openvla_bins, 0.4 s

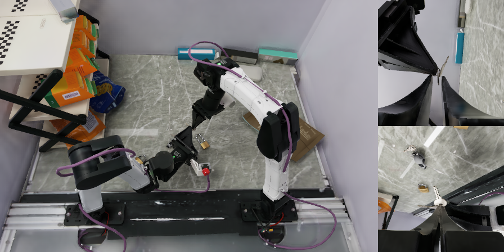R 27 -7 915, -21 61 76, 65 67 -36, 1. L 6 20 913, 66 -63 40, 0 54 84, 13. Camera 943, 4 -51 -86

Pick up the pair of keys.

129 128 128 129 129 128 0 128 128 128 128 128 128 40
